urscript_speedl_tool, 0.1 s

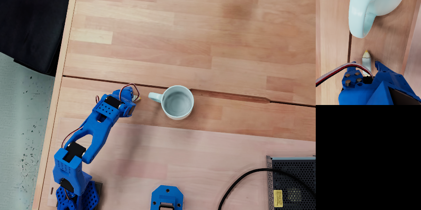R -139 838 113, 9 98 16, 0 16 -99, 36. Camera 853, -8 99 12, 100 8 0

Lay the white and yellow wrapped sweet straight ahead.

speedl(in_tool([0.005, -0.003, -0.002, 0.04, 0.02, 0.00]), a=5)
rq_move(176)
